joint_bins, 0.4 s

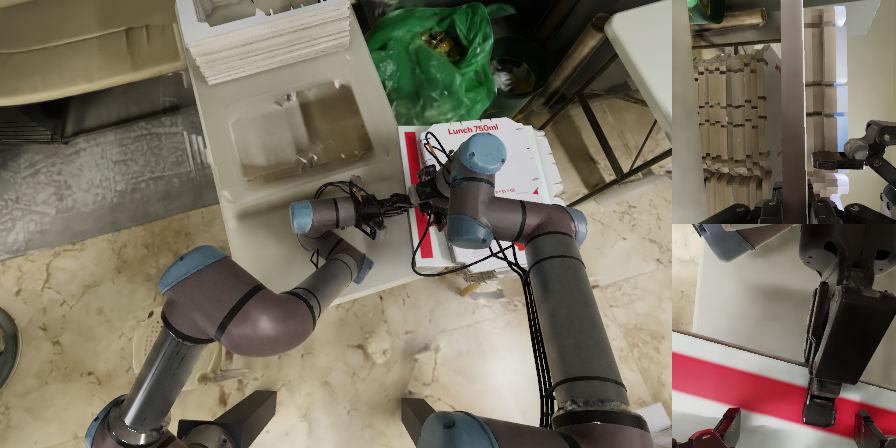R joints 83 -68 94 -115 -82 63, 620 -213 130, 0 12 -99, 94 34 4, 87. L joints 55 -30 86 -222 -132 100, 631 -196 119, 20 -96 -18, 3 -18 98, 17. Camera 325 -28 1036, 26 4 -96, 4 -100 -3

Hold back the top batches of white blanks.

126 129 128 127 128 126 255 128 128 128 128 128 128 0
